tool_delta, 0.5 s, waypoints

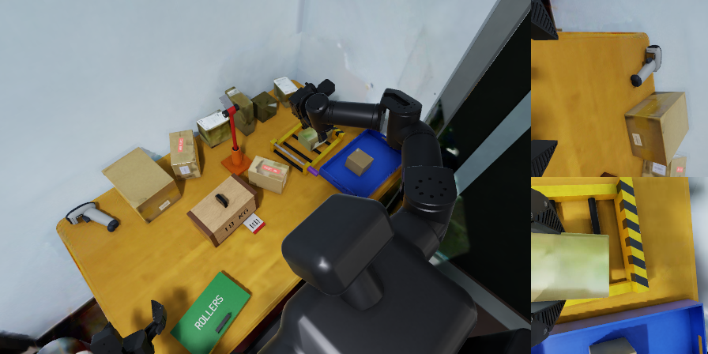R 204 899 826, 28 94 20, 60 -1 -80, 72. L -359 860 151, -39 58 72, 88 1 47, 108. Camera 1002, 0 83 56, 100 0 0

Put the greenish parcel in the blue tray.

R626642533503500493460
